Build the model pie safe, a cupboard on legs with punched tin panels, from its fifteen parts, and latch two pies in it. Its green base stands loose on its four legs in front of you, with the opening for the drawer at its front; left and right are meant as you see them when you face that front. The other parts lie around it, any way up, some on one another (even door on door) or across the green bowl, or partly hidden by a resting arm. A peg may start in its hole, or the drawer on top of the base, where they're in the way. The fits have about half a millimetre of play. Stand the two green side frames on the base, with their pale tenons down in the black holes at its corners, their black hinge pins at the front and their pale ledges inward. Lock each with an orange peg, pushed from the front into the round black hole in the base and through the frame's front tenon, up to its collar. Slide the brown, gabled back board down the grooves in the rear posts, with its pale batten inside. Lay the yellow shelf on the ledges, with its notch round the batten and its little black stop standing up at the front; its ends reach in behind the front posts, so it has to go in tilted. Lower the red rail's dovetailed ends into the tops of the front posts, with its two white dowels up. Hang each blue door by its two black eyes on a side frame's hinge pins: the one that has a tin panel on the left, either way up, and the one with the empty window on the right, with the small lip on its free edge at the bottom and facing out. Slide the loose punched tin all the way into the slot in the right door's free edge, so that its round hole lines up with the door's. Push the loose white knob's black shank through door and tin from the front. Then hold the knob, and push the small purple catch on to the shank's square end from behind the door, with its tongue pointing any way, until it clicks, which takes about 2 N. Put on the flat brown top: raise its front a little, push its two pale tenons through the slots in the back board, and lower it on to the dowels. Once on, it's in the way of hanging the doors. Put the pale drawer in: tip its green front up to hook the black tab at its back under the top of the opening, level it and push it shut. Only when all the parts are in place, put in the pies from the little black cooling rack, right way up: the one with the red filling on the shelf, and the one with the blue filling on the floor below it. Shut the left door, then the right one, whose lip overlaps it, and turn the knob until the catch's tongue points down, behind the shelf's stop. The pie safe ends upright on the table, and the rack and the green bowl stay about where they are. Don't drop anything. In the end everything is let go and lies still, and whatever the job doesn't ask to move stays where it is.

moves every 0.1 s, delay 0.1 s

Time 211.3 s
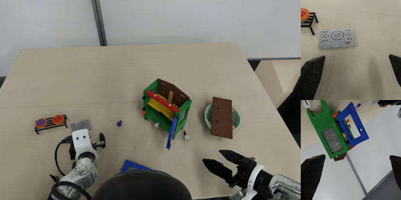C551 R543620305433538563427455449080e581596232 L448655337477541588596496527081e438636255

L483507506495495500500
L485505506496496500500
L488504505497496500500
L489503505497497499500
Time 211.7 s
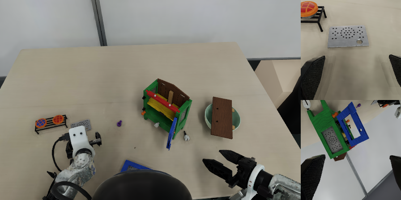C551 R543620305433538563427455449080e581596232 L444658338472546584594498533081e439636258

L489503505497497499500
L489503505497497499500
L491501503498497500500
L493500502
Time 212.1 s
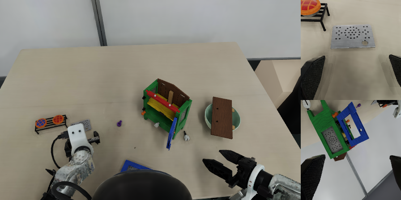C551 R543620305433538563427455449080e581596232 L442660340470549582594499535081e439636260

L495499502
L496498501
L496497501
L497497501
